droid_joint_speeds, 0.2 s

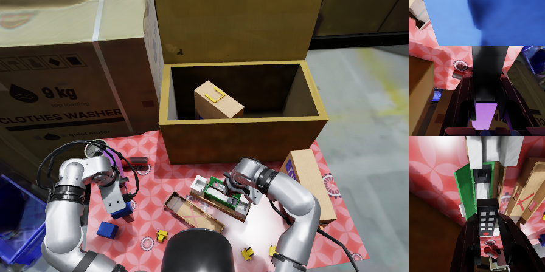R joints -109 -46 96 10 -89 -60 -20, 309 -72 109, 9 20 -97, -87 50 2, 24. L joints -130 79 -124 29 -1 -69 -63, 290 267 190, 15 6 -99, -37 93 0, 22. Camera 3 0 899, 55 1 -83, 0 -100 0

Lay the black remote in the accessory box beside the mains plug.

[0.15, 0.11, 0.02, 0.03, -0.06, 0.12, 0.07, 1.00, 0.00, 0.00, 0.00, 0.00, 0.00, 0.00, 0.00, 1.00]
